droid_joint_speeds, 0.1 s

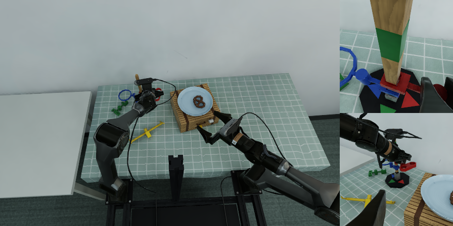R joints 42 42 -18 -1 -10 1, 204 -115 264, 75 64 -13, 64 -76 -8, 100. L joints -28 109 -72 58 28 -82, 466 136 137, 75 4 -66, 8 -100 3, 17. Camera -155 49 981, 50 -1 -87, -7 -100 -2

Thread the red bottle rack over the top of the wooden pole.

[0.00, 0.00, 0.00, 0.00, 0.00, 0.00, 0.00, 0.00, 0.00, 0.00, 0.01, 0.00, -0.01, 1.00]
